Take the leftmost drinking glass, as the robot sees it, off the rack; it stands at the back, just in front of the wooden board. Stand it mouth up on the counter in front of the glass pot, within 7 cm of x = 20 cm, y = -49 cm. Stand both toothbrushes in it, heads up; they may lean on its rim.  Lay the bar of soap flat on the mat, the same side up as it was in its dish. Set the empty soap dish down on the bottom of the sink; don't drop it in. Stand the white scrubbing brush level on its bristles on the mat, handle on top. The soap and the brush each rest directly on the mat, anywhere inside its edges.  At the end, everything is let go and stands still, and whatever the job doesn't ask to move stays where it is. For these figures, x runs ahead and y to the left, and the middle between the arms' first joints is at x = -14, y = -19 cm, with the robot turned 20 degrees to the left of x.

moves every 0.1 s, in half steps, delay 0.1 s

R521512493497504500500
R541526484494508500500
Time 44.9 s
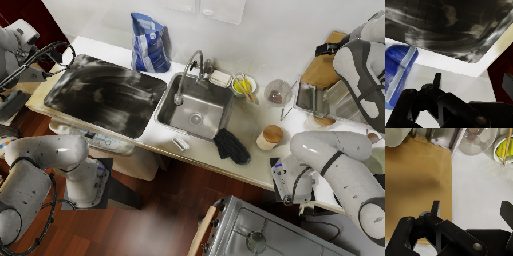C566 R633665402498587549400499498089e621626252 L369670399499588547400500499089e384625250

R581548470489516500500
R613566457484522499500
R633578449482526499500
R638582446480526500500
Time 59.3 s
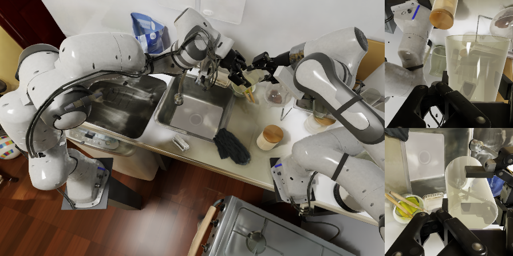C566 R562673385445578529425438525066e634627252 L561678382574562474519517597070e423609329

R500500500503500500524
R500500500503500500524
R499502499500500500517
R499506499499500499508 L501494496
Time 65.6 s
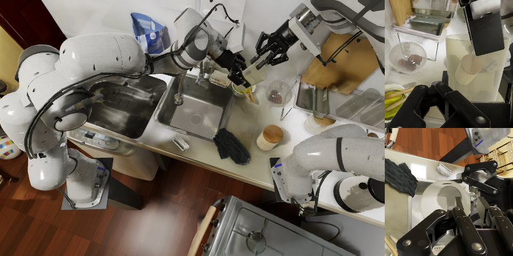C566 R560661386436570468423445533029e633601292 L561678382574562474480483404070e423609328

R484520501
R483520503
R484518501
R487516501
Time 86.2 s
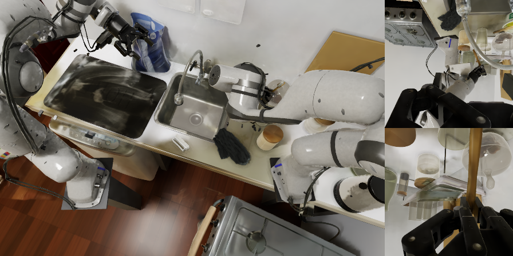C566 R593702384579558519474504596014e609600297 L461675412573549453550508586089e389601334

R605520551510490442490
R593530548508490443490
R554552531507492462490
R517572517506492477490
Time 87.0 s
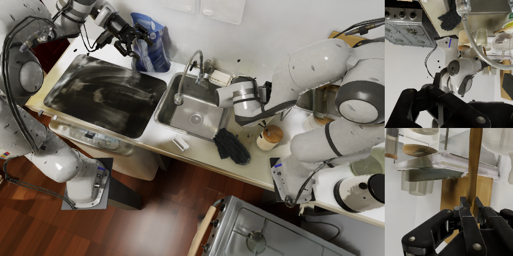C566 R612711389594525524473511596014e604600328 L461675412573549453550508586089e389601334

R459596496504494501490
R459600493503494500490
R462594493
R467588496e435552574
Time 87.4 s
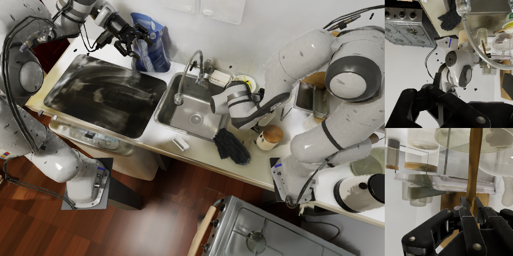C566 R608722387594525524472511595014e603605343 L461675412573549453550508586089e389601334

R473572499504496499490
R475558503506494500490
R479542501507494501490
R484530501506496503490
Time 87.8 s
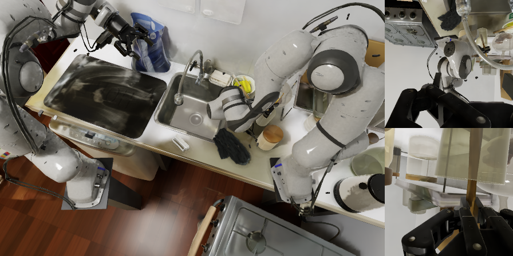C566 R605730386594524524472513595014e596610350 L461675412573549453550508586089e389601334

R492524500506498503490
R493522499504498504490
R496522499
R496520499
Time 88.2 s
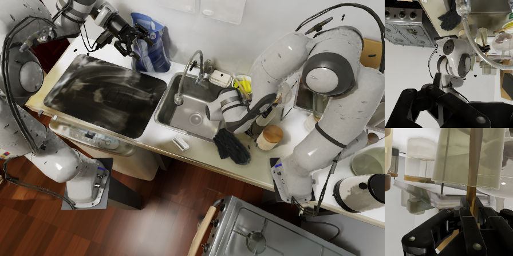C566 R604731387594524525471512595014e594610349 L461675412573549453550508586089e389601334

R496516499
R497512497
R500508497
R501506499
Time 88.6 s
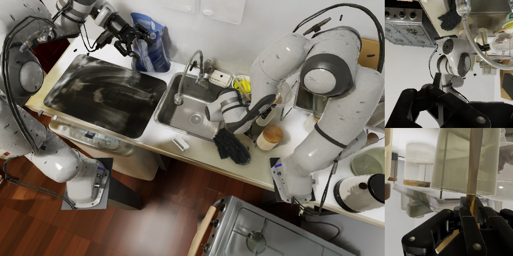C566 R603733386593525526471510595014e593611349 L461675412573549453550508586089e389601334

hold
hold
hold
hold
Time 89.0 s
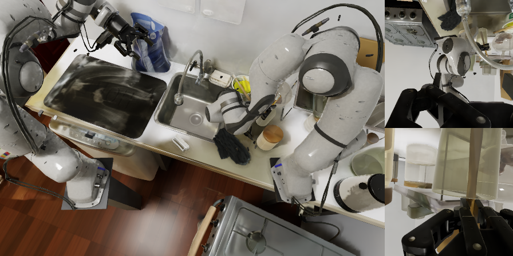C566 R604733386593525526471510595014e592611350 L461675412573549453550508586089e389601334

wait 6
R500498503500500500517
R500498503500500500517
R500498503500500500517
R500498503500500500508
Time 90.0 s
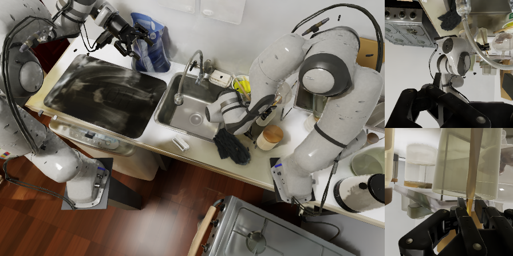C566 R604733386593525526471510595026e592611350 L461675412573549453550508586089e389601334

hold
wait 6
R482486496
R465474490
R432454489496494501500
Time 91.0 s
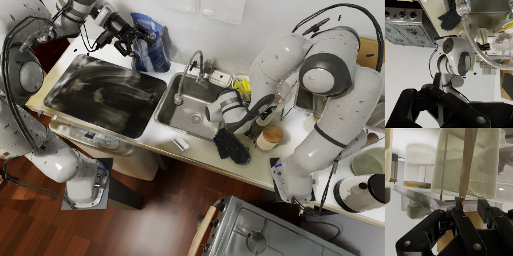C566 R603733387593525526471509595031e592611349 L461675412573549453550508586089e389601334

R407436483490490501500
R395434503473476507500
R393438523460460514500e527452400
R404448540451450519500e546444385
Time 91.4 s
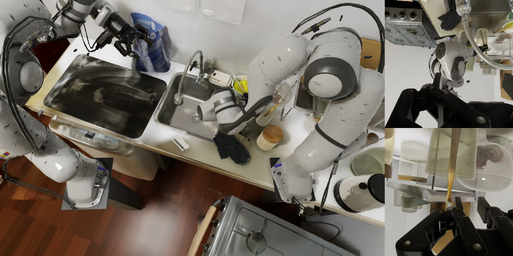C566 R591727388590530532462514592031e593608344 L461675412573549453550508586089e389601334

R415456548448444521500
R435466554445440521500
R454476555445436521500
R473488555445436521500
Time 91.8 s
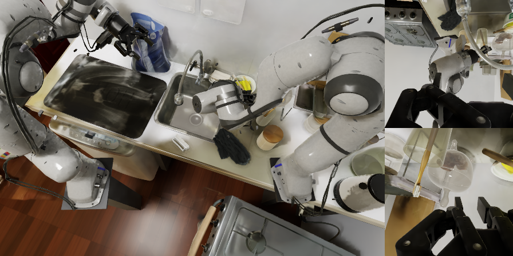C566 R575722396575550544437530572031e599602331 L461675412573549453550508586089e389601334

R487496552446436523500
R499506550448436521500
R506514542446436523500
R509520537446438523500
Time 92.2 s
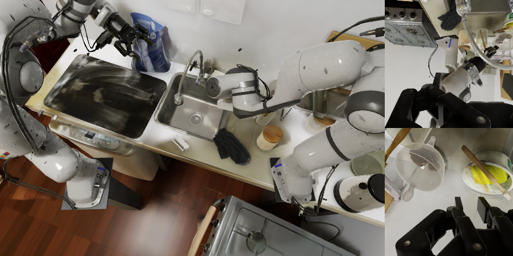C566 R571722407552571548415537538031e608598319 L461675412573549453550508586089e389601334

R510524532445438524500
R507526533444440526500
R504528533444440526500
R500528534445442524500
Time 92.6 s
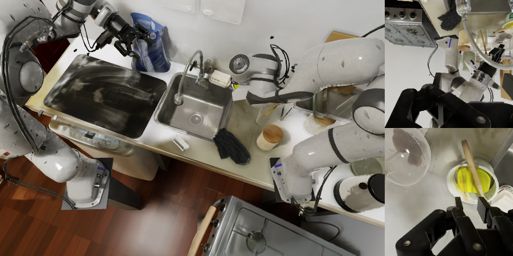C566 R572724414529588539405531500031e614597316 L461675412573549453550508586089e389601334

R496532533446442523500
R487532527455450520500
R480532526462458516500
R477528517475474511500
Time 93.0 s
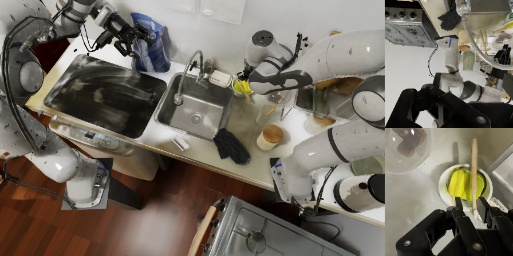C566 R575725419511597522407517468031e616597320 L461675412573549453550508586089e389601334

R477526506483486506500
R480522497489494503500
R482518493490498501500
R483514492493500501500
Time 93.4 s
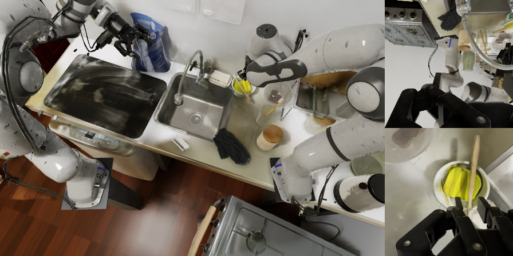C566 R574727422506598517410513459031e615598324 L461675412573549453550508586089e389601334

R486512494493502501500
R489512494494502500500
R494508497
R499506499
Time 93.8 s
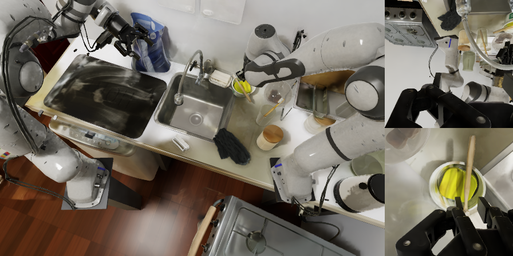C566 R572728421505599515410511458031e615598326 L461675412573549453550508586089e389601334

hold
hold
hold
R501496499
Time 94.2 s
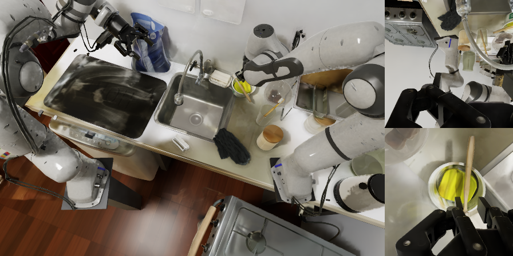C566 R572729421506599514410511459031e614598327 L461675412573549453550508586089e389601334

R500496497
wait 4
R497514506
R494532511
R489560523
R483580534
R483578537
R487580535
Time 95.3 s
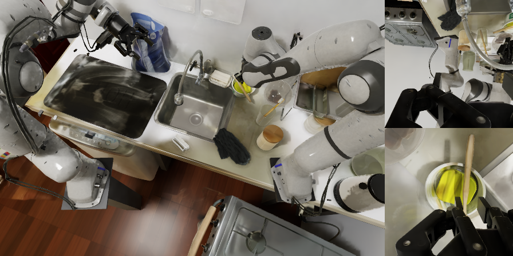C566 R571734422505599513410510458030e612599331 L461675412573549453550508586089e389601334

R492572534
R496564530
R497546525
R499540521
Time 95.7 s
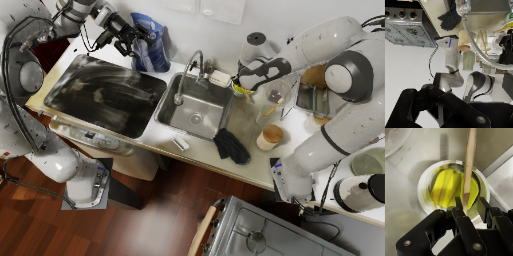C566 R570743424506599512410510458030e608602339 L461675412573549453550508586089e389601334

R499534518
R500532517
R500532514
R500530514
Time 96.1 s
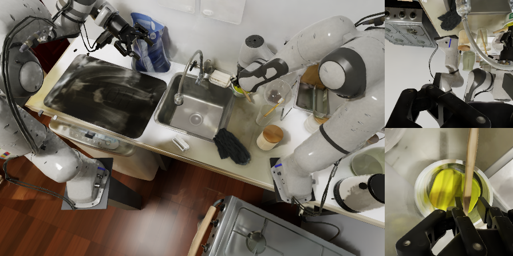C566 R569747425506599512410510458030e607603343 L461675412573549453550508586089e389601334

R500530514
R500532514
R500530514
R500524511
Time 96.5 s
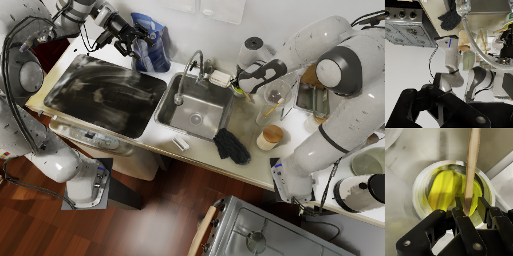C566 R570749425506599512410511459030e606604345 L461675412573549453550508586089e389601334

R499518513
R499514513
R499512513
R500512511
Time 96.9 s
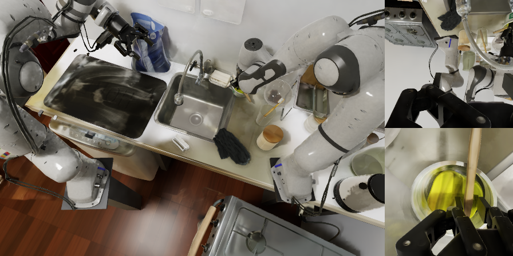C566 R570751425506599512410511459030e605605346 L461675412573549453550508586089e389601334

R500512508
R501508507501502501470
R501504504500502500470
R501500504500500500473
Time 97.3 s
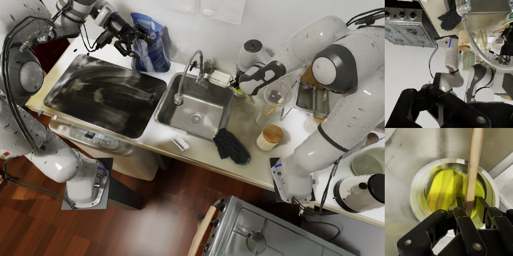C566 R569752426506599514409511459022e605606347 L461675412573549453550508586089e389601334

R501498501500500500483
R501498499500500500487
R500498497500500500487
R499498496500500500487
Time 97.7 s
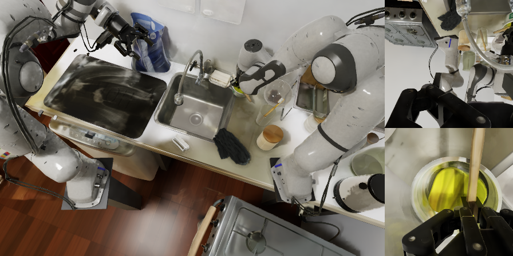C566 R570752427506599514409511459013e605606348 L461675412573549453550508586089e389601334

R499498496
R499498496
R499498496
R499498496
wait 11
R503478494
R504458490
R507424482
R511396472500504500490
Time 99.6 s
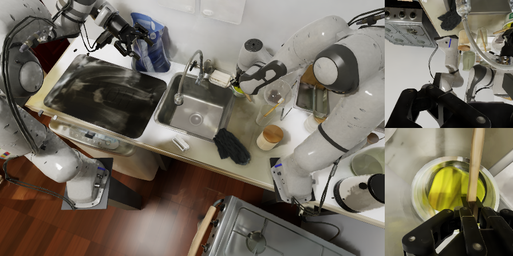C566 R570750426506599514409511460013e606605345 L461675412573549453550508586089e389601334

R503376452508522497490
R496366434516540496490
R490370414527562493490
R488378404532574490490
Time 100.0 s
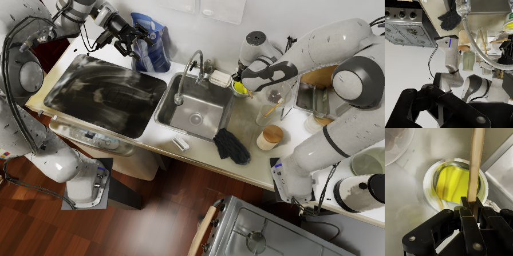C566 R570734422509598519405515472013e612600331 L461675412573549453550508586089e389601334

R497396401537584489490
R505412404540588489490
R521430411542588489490
R529444416542588489490
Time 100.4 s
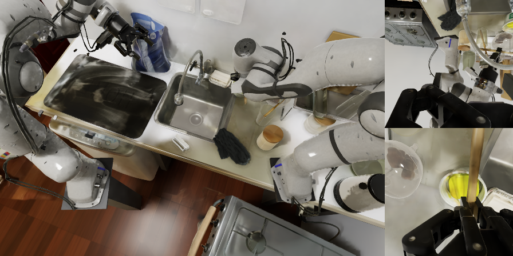C566 R569719409526592529404522516013e616597312 L461675412573549453550508586089e389601334

R537456421541588490490
R538462422541588490490
R539466424541588490490
R537468424540588491490
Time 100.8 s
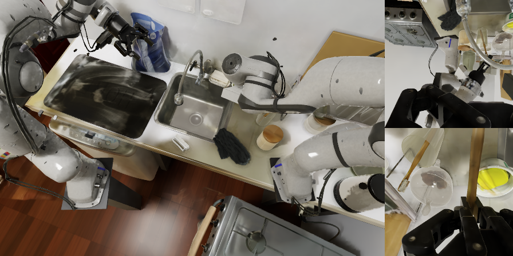C566 R575712397546583532423519561013e618598301 L461675412573549453550508586089e389601334

R532470425537584491490
R527470425534582494490
R514476438525568497490
R503480449517556500490
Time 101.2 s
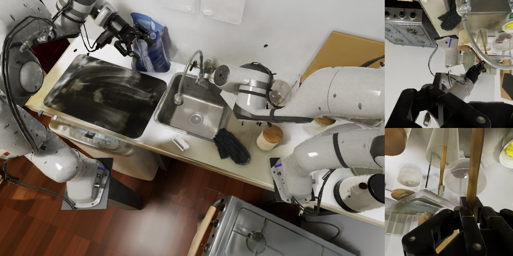C566 R584707386564572527456505590013e616599297 L461675412573549453550508586089e389601334

R490488465506536503490
R482496476499520504490
R476500485494510506490
R474502486492506506490
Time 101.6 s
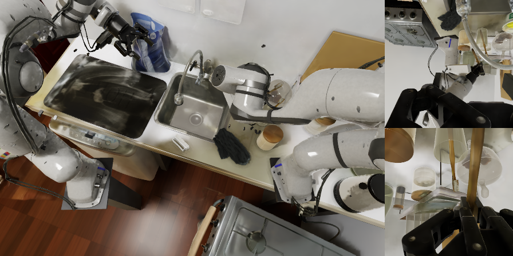C566 R587705383570568522473497596013e616599297 L461675412573549453550508586089e389601334

R473504487489504506490
R473504487489504506490
R476502490490502504490
R483502494492500503490
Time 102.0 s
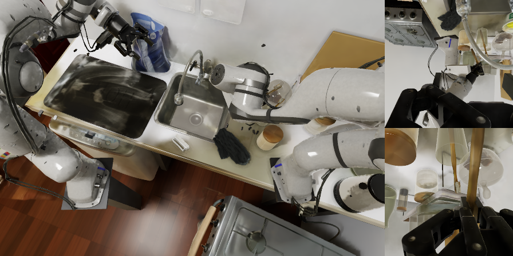C566 R585705381569570520475497597013e615599297 L461675412573549453550508586089e389601334

R490504499493498501490
R497502500
hold
hold
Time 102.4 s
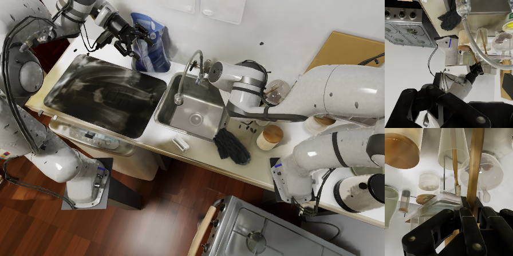C566 R583706381568571518475500597013e614599299 L461675412573549453550508586089e389601334

hold
hold
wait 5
R516498507500502489490
R528496514499504479490
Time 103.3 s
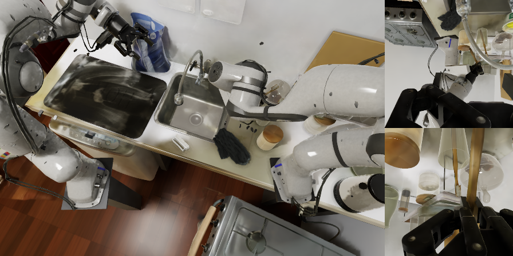C566 R583705381568571517475501597013e614599299 L461675412573549453550508586089e389601334

R550494530498506459490
R561496544498506445490
R564500555498508436490
R562508559497510432490
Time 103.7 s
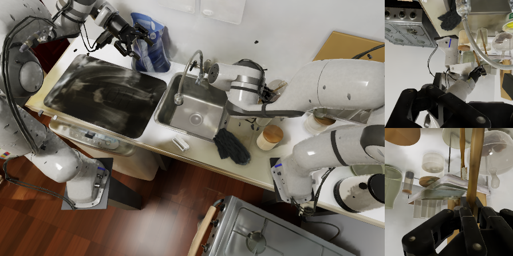C566 R593702383581557514478507597013e611598306 L461675412573549453550508586089e389601334

R560514562497510432490
R555518563498508431490
R534544551498506445490
R513566538501504459490
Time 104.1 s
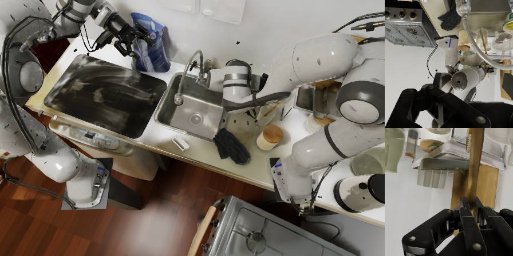C566 R605700389596526508488516598013e604600328 L461675412573549453550508586089e389601334

R490584521501500476490
R477586511504498487490
R470588504504496493490
R467588502507494496490
